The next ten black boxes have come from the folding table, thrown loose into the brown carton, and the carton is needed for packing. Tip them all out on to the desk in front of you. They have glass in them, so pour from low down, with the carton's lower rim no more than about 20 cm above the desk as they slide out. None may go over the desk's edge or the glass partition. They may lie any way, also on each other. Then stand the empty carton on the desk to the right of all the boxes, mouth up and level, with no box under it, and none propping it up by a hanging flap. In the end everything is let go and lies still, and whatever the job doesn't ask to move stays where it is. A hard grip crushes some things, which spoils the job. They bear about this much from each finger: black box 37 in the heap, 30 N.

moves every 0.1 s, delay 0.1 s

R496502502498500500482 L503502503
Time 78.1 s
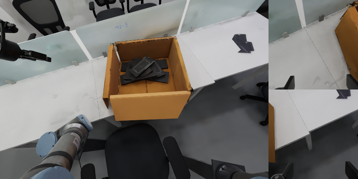C562 R642586299508586550599500484088 L380590346508588546598500482087

R493505504497500500482 L506504506499499500500
R484510509492499501482 L513509514497499500500
R476515514489498501490 L520514520496498500500
R464523521483498501500 L530521530494497501500
R454529526479497502500 L538526538492496501500
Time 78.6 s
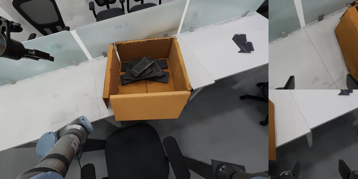C562 R639588301507589546599500485070 L382592348508589545599500483087

R442536532474496502500 L549532548491496501500
R433542537469496502500 L557537556489495501500
R426546540466495502500 L563540562489494501500
R422548542464495502500 L567543566488494501500
R420550544463495502500 L569544568487494502500
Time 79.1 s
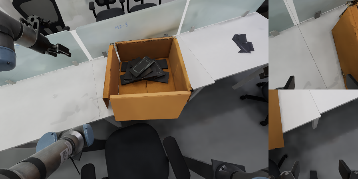C562 R619601312504599516599498490070 L398603365506594534599498488087

R419550544463495503500 L570545568487494502500
R419551545462496503500 L570546568487494502500
R418551545462496503500 L571546568487494502500
R418551545462496503500 L570546568487494502500
R419550544463495502500 L570547568487494501500
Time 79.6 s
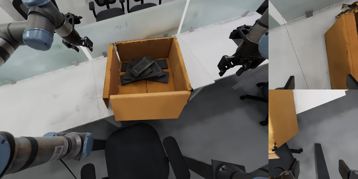C562 R598614324502598481600497495070 L416615383503597523600499494087

R424547542465495502500 L566544563488494501500
R429544539467495502500 L562542559489494501500
R438539534471496502500 L553536551490495501500
R447534529475497502500 L546531544491496501500
R459526522481498502500 L535524534493497501500
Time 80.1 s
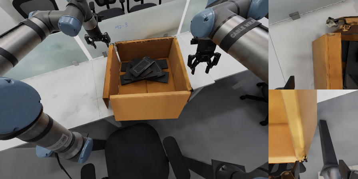C562 R576627336502585448600499501070 L435628402501599510600499500087

R468520517486498501500 L527518526495498501500
R479513511491499501500 L517512517497498500500
R487508506494499500500 L511507510
R493505503497499500500 L506503505
R496503502 L503501503
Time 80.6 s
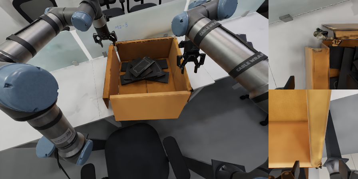C562 R567633341502577436600500503070 L442633409500600505600500503087

R498502501 L502501501
R498501501
hold
hold
hold
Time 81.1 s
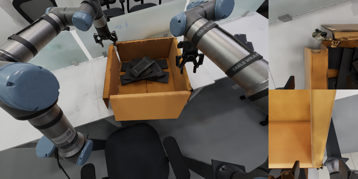C562 R566633341502577436600500503070 L443633410500600505600500503087

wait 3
R501502501 L500502501
R501504503 L500505501
R501510508 L500511501
R501516513 L499518501
R501523520 L499528501
R501529525 L499535501
R501534529 L499540502
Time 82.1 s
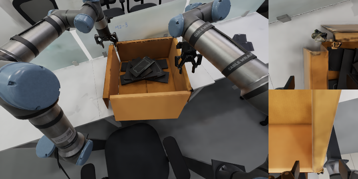C562 R566637344502577436600500503070 L443637410500600506600500503087

R501536531 L499543502
R501534530 L498541502
R501531527 L498538502
R501525522 L498530501
R501520517 L498524501
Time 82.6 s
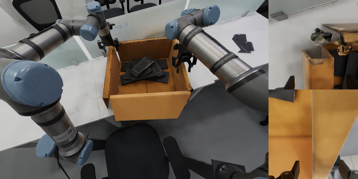C562 R566646352502577436600500503070 L443648411500600506600500503087

R501512511500501500460 L499515500499500501460
R502506507500501500460 L499509500499500501460
R502502504500501500460 L499504499499500501460
R502499502 L499501499
R501499501500500500460 L500499499500500500460
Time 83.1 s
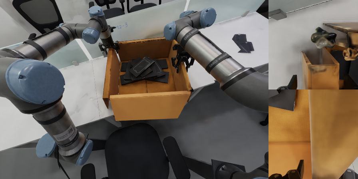C562 R566650355502577436600500503048 L443653411500600505600500503072

R501499501500500500460 L500499500500500500460
R500499501500500500470 L499499500500500500460
R501500501500500500470 L499499500500500500460
R500500500500500500472 L499500500500500500460
R500500500500500500472 L499500500
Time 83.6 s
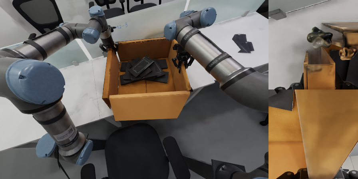C562 R566650355502577436600500503028 L443652411500600505600500503050

R500500500500500500472 L499500500
R496492498502499501490 L491486491502498501490
R492485495504497501490 L484472482504497501490
R484472496510495502490 L473448473510495502490
R479461497515493502490 L465426466515493502490
R472451505523492502490 L457406466523492502490
R467444513529491501490 L452392466530491501490
R461438524535491501490 L446381471535491501490
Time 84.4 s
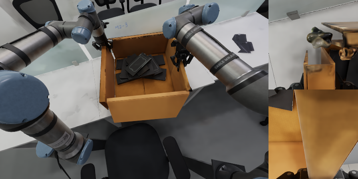C562 R561642355504583445600501509028 L435636404498599516600501508050

R455433533539492501490 L442375474539491501490
R447430545542493501490 L437371484542492501490
R440429554544494502490 L433370493544493501490
R433431566545495503490 L428373503545495502490
R427433574546496504490 L425376510546496503490
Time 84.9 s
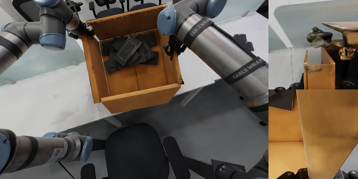C562 R547624366507598482598497517028 L418600398494585553599497516050

R422440582546497505490 L423386512546496505490
R419447587546497506490 L422395512547496506490
R418460589546497507490 L424412507547495507490
R418471590546496508490 L426426502546495508490
R422484586546496509490 L433445492546495508490
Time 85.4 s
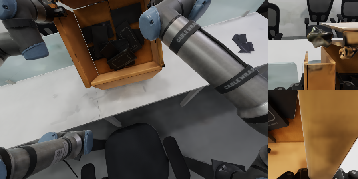C562 R523608390501596529598493519028 L395568402488551585598493518050

R426495581546496509490 L439461484546495509490
R434509570544496509490 L450482474544495509490
R442519560542496509490 L459498466542495510490
R453531546537496509490 L471517459537495509490
R463540535533496508490 L481530454533496509490
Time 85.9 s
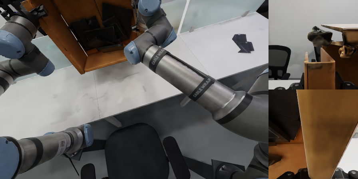C562 R501608414490572568598494521027 L377558397480506598598493521050

R474546521529496508490 L492539450529496508490
R482549511525496508490 L500543447525497508490
R491547501523497508490 L508542445523497508490
R497544494522498508490 L514539444522498508490
R503539489521499508490 L519536445521499508490
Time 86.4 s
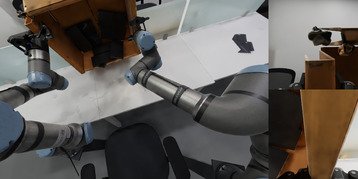C562 R492622421482548586597496523027 L374569383477475594597496523051

R507535487521500508490 L522535446521500508490
R511531486521501508490 L524535446520500507490
R514527486521501507490 L526535447520500507490
R517524486520501507490 L528535448520500506490
R519520486520500506490 L529534448520500506490
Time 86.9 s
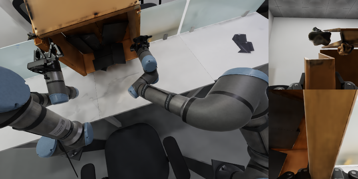C562 R494634417478527594597498523027 L380580368479454586597498523052

R522516486519500506490 L532530450519500506490
R524512486519500507490 L535526451519500506490
R526506488518500507490 L538518454518500507490
R528500490518500508490 L541511457518500508490
R528494493517500508490 L541503462516500508490
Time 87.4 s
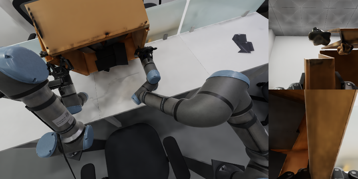C562 R500639414477507597597500523027 L390588354482437576597501524052

R527491494516500508490 L541497466515500508490
R524489495513500508490 L536493472513500507490
R521488496511500508490 L532490477511501507490
R516486497509500507490 L525489481509501506490
R512487498507500506490 L519489485507500505490
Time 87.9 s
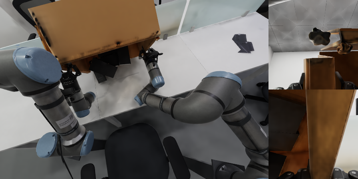C562 R507638412477491597597504524028 L401587344487425565597505524052

R508485498506500504490 L513489487505500504490
R506483498505500503490 L509488488504500503490
R503477498505500502490 L504486489504500501490
R500473497504500501490 L501485489504500500490
R497466497504500500490 L495481488504500499490
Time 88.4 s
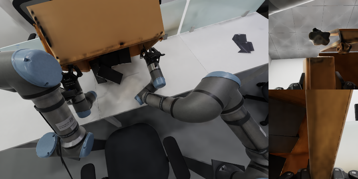C562 R508634411476485596597506525028 L404584341490422561597507525053

R494460496504500500490 L491478487503500499490
R490455494503500499490 L487473487503500498490
R488451494503500499490 L484470487502500498490
R487448494 L483466488
R486446494502500499490 L482463489502500498490
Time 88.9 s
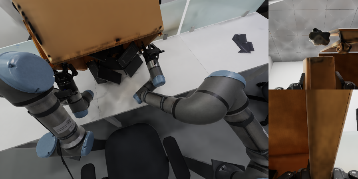C562 R506624410476483595597504525028 L402577337489420559597505525053

R488448495 L484463490
R489450495501500499490 L486464491
R492457496 L489469493
R494463497 L491473494500500499490
R497473498 L494482496
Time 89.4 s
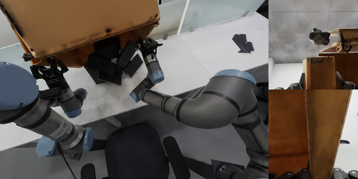C562 R501611408475482595597503526028 L397566335488419558597503525053

R499481499 L497488497
R501487499 L499494498
R502491500 L500497498
R502492500 L500498499
R502493500
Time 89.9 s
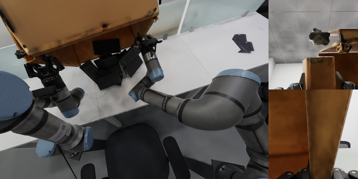C562 R500607408475482595597502526028 L395563334487420558597503526053

R503494500
R503494500
R503494500
R503494500
R506494500 L503500499
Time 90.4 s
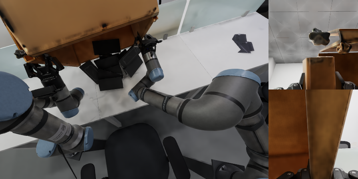C562 R500607408475482595597502526028 L395563334487420558597503526053

R508494500502501501490 L506500499501501500490
R516494501 L512501500
R523494501503502501490 L519502501503501500490
R531494502503502501490 L526503503503502501490
R538493502504502501490 L532503503504502501490
R539493502504502501490 L533503503504502501490
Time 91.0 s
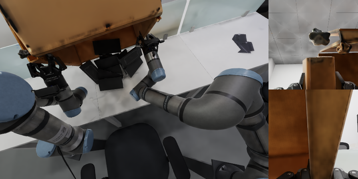C562 R504606408476481595597502525028 L399563335487419557597503525053

R538493502504502501490 L533503503504502501490
R532493502503502501490 L527502503503501501490
R526494501503502501490 L522502502
R518495501 L515501501
R512495500 L509501501
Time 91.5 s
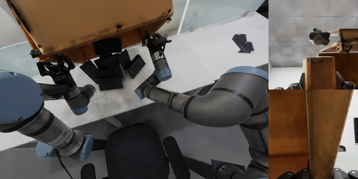C562 R513605409477478595597502524028 L408564336489417554597503524053

R508495500 L505501500
R505496500 L503501500
R504496500
R503496500
R503496500
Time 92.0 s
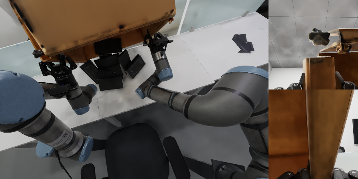C562 R515605409478477595597502523028 L409564336489417554597503524053

R503496499
R502497499
R502498500
hold
hold
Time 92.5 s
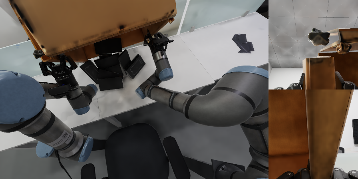C562 R516604409478476595597502523028 L410564336489416554597503524053

hold
R502501500500500501490 L503499500
R504502501 L506498501500501501490
R510506502500500503490 L514496502500501503490
R514511503500500505490 L521495503500501504490
R520517504500500507490 L532493504500501507490
R525522505500500509490 L540491505500501508490
R528526505500500510490 L545490506500500510490
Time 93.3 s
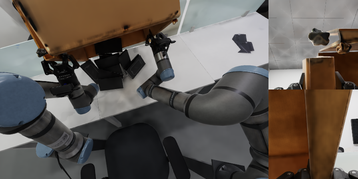C562 R519606410479475595597506523028 L414563336492416554597506523053

R530527506500500510490 L549489506500500510490
R528526505500500510490 L546490506500500510490
R526524505500500509490 L543491505500500509490
R520520504500500507490 L534492504500500508490
R516516503500499505490 L527494504500500506490
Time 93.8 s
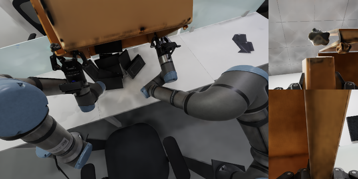C562 R528613411482473595596515522028 L427560338500416554596515523053

R510512502500499503490 L518496503500500504490
R506509501 L511498502
R503506501 L506499501
R500505501 L503500501
R499504500
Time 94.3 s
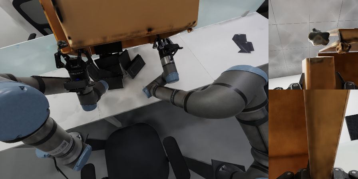C562 R531615412483472594595519523028 L433559339504416553595519523053

R499504500
R499504500
R499503500
R499502500
hold
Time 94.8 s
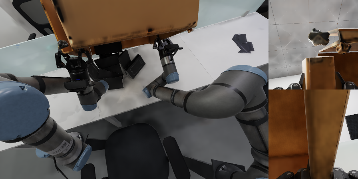C562 R531616412483472594595519523028 L433559339504416554595519523053

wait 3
R503500501 L503500501
R506499502 L506500502
R516499505 L515500504
R524499507 L524500507
R535498510 L535500510
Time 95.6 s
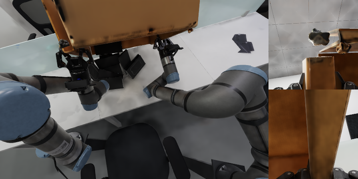C562 R533617413482473595595519523028 L435559340504416554595519523053

R544497513 L543500512
R551496514 L549500514
R555496515 L553500515
R556496515 L555500515
R557496516 L555500515
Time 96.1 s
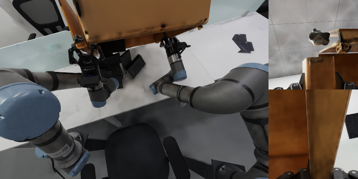C562 R545617416482473595595518523028 L447559343504416554595519523053

R553496514 L551500514
R549496514 L547500513
R540496511 L538501510
R532496508 L530500508
R522496505 L520500505
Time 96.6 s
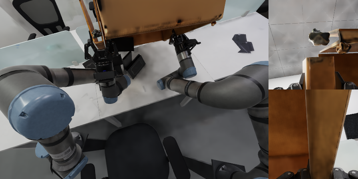C562 R559617421482473595595518523028 L461559348504416554595519523053

R514496503 L512500503
R509496502 L507500501
R505496501 L504500500
R504496501 L502500500
R503496500
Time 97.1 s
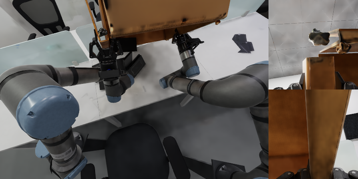C562 R563617422482473595595518523028 L465559349504416554595519523053

R503496500
R503496500
R499495499 L497501498
R496494498 L493501497
R487493496501501500490 L483502494501501499490
R479491493501501499490 L474503491
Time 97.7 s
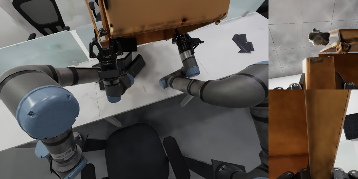C562 R562617422482473595595519523028 L465559349504416554595519523053

R468489490501501498490 L462503487501501497490
R461487488501501497490 L454504485501500497490
R459487487501500497490 L452504484501500496490
R459487487502500497490 L452504484501500497490
R466489489 L461504487501500497490
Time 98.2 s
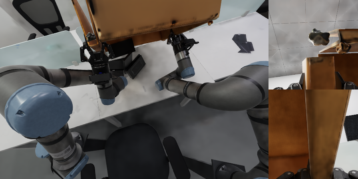C562 R552615419482473595596516523028 L452560345502415553596516523053

R473490491 L469503489
R483491494 L479501492
R490492496 L487500495
R495493498 L493500496
R498494499 L496499497
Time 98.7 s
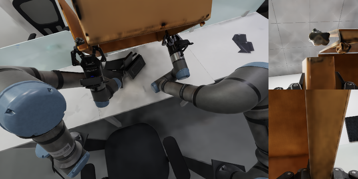C562 R545614417481472594596514523028 L445561343500415553596515523053

R500494499 L498499498
R500495500
R501497500
hold
hold
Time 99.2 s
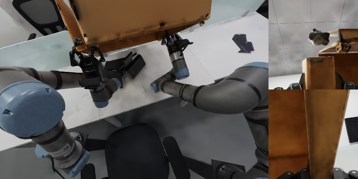C562 R545612416481472594596514523028 L444561342500415552596514523053

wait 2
R504495501498500499490 L503492504499500500490
R506489503496500499490 L505483508497500500490
R510480505493500498490 L509468516494500499490
R514473507491500498490 L513455523492500499490
R519464509489500497490 L517441530489500498490
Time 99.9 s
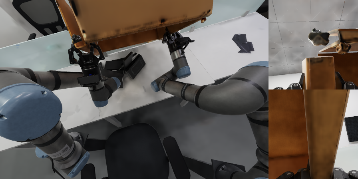C562 R546609417482474595596514523028 L445557344499416554596514523053

R522458510487499497490 L520431536487500498490
R526453510485499497490 L523421543484499497490
R529449509483499496490 L525415548482499497490
R534447507482499496490 L527411554480499496490
R537445505480499496490 L529410557478499495490
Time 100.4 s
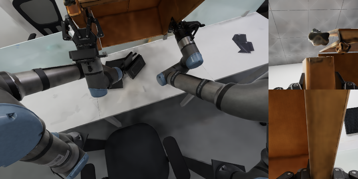C562 R553596420481487597597514521028 L450537355497424565597514521053

R541446502479498495490 L532411562476499495490
R545447499478498495490 L534413564475499495490
R548450496477498495490 L537419567474498495490
R551452493477498495490 L539424569473498495490
R555457491476498495490 L541436570472498494490
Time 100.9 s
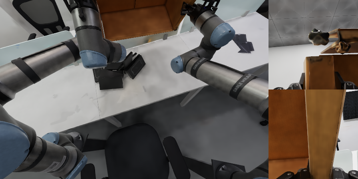C562 R565579421480510597597513519028 L459510374492443581597514519052

R558462488476498495490 L543446572471497494490
R560470486475497495490 L544462570470497494490
R562477484474497495490 L545476569469496494490
R564488484474495495490 L545498565469495493490
R565498483473494494490 L545515562468494493490
